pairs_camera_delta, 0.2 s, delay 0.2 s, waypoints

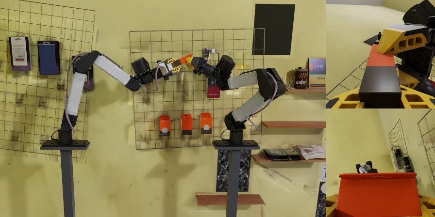R 120 -234 1493, -91 -41 0, -2 5 100, 55. L 70 -217 1487, 91 -42 7, 42 91 -1, 22. Camera 667, 1 -98 -21

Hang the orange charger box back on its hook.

R: position x=+1 y=-1 z=+0 rotation rx=+0.0 ry=+0.0 rz=+0.1 grip=-10 | L: rotation rx=+0.6 ry=-0.2 rz=+0.0 grip=+41
